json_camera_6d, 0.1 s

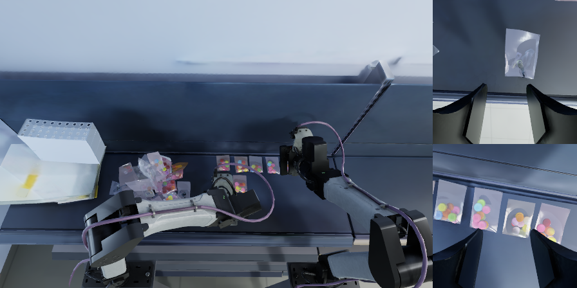R 260 65 931, -13 -28 95, 99 -13 10, 60. L 7 234 852, -5 8 100, 100 1 5, 51. Camera 898, 2 -53 -85
{"right": {"position": [0.260, 0.065, 0.931], "rotation": [-0.093, -0.951, -0.296, 0.987, -0.127, 0.098], "gripper": 0.060}, "left": {"position": [0.007, 0.234, 0.852], "rotation": [0.008, -0.997, 0.081, 0.999, 0.012, 0.050], "gripper": 0.051}}

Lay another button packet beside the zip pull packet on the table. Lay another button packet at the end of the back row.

{"right": {"position": [0.225, 0.079, 0.924], "rotation": [-0.106, -0.956, -0.272, 0.985, -0.138, 0.100], "gripper": 0.060}, "left": {"position": [-0.026, 0.217, 0.836], "rotation": [-0.104, -0.989, 0.105, 0.991, -0.094, 0.094], "gripper": 0.045}}
